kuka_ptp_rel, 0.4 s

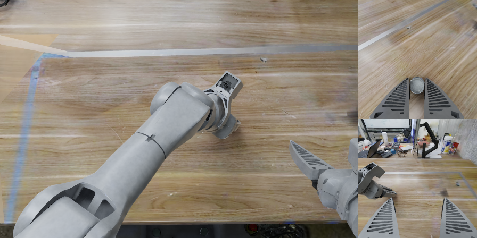R joints -136 0 9 -151 3 -48 5, 373 -272 227, 78 -1 -63, 0 -100 1, 118. L joints 62 -10 34 -56 3 50 -8, 540 -115 22, 39 -32 -87, -64 -77 0, 37. Camera 39 12 1002, 46 -1 -89, -1 -100 0

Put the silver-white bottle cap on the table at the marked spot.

L: PTP_REL {A1 0.05, A2 0.07, A3 0.16, A4 -0.08, A5 -0.14, A6 -0.09, A7 0.21}
L: GRIP(69.5)
